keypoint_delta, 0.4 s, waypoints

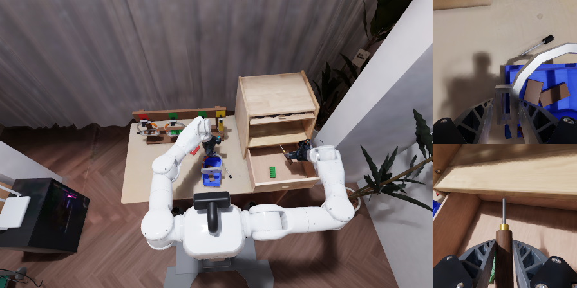R 404 1170 594, -54 73 41, 83 38 42, 21. L -42 1232 643, 22 96 -15, -9 -14 -99, 26. Camera 1333, -1 87 50, 100 1 0

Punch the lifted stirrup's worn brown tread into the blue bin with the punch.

R486578492615543539587514512 L500500500503503525498496474
